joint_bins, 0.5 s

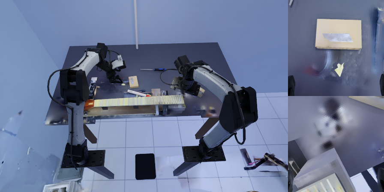R joints 19 91 73 -61 11 43, 314 -236 130, 23 -12 -97, -43 -90 1, 97. L joints -10 132 115 -60 33 66, 476 135 90, 9 -56 -82, -98 -18 1, 98. Camera -173 10 838, 55 -2 -84, -4 -100 0

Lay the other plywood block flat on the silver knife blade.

80 173 167 110 105 112 255 128 128 128 128 127 128 255
